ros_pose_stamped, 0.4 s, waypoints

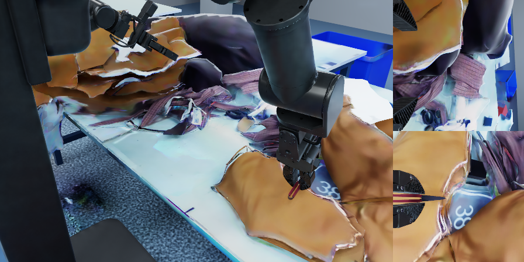R 308 -503 114, 41 12 -91, 23 -97 -3, 15. L 479 223 214, 80 -13 -59, -16 -99 -1, 105. Camera -326 -849 657, 57 65 -51, 75 -66 0
right_pose: {position: {x: 0.3078, y: -0.5028, z: 0.1135}, orientation: {x: -0.970, y: -0.108, z: -0.214, w: 0.038}}
right_gripper: {position: 0.0146}
left_pose: {position: {x: 0.4791, y: 0.2228, z: 0.2142}, orientation: {x: 0.887, y: -0.074, z: 0.454, w: 0.034}}
left_gripper: {position: 0.1052}

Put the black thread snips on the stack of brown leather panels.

right_pose: {position: {x: 0.3142, y: -0.5532, z: 0.1078}, orientation: {x: -0.975, y: -0.009, z: -0.221, w: 0.022}}
right_gripper: {position: 0.0000}
